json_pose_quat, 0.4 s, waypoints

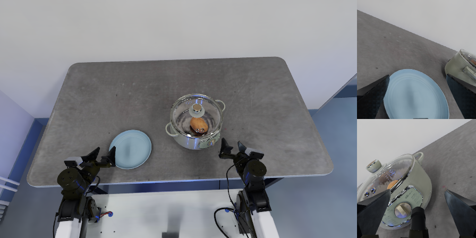R 236 -268 138, 96 15 -23, 1 -86 -52, 83. L 228 247 134, 92 -32 -22, -19 -87 45, 88. Camera -91 -46 867, 52 -1 -85, -4 -100 -1
{"right": {"position": [0.236, -0.268, 0.138], "rotation": [0.216, -0.769, 0.157, -0.580], "gripper": 0.083}, "left": {"position": [0.228, 0.247, 0.134], "rotation": [0.247, 0.780, 0.058, 0.572], "gripper": 0.088}}

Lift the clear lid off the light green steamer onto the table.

{"right": {"position": [0.277, -0.224, 0.180], "rotation": [0.165, -0.845, 0.024, -0.508], "gripper": 0.075}}
